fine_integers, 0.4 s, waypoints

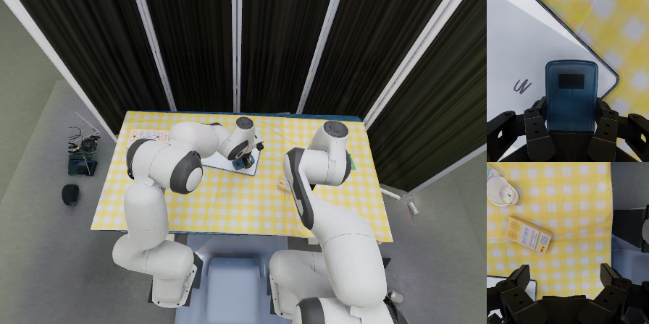R 339 -253 310, 1 2 -100, -100 2 -1, 85. L 513 0 60, 0 0 -100, -84 -54 0, 52. Camera -101 -32 1232, 46 2 -89, 8 -100 2
33851,-25325,30966,-21798,22340,172,8490,51309,-15,5975,-27585,14996,8,5198

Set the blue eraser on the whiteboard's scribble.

33850,-25326,30966,-21799,22340,172,8489,56090,1686,5767,-28221,13820,104,1205
